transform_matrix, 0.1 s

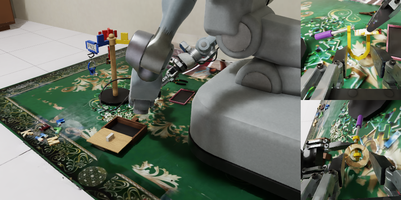R 339 -54 91, 43 72 -55, 33 -69 -64, 39. L 344 -21 70, 39 -84 -37, -91 -42 0, 35. Camera -365 993 696, 51 -71 -48, -81 -58 -1
right matrix: 0.842 0.326 0.429 0.339 -0.096 -0.692 0.716 -0.054 0.530 -0.644 -0.551 0.091; gripper: 0.039
left matrix: 0.155 -0.906 0.394 0.344 -0.334 -0.423 -0.842 -0.021 0.930 -0.001 -0.369 0.070; gripper: 0.035

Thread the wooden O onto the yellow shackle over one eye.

right matrix: 0.844 0.326 0.426 0.335 -0.093 -0.694 0.714 -0.051 0.528 -0.642 -0.556 0.084; gripper: 0.000
left gripper: 0.000
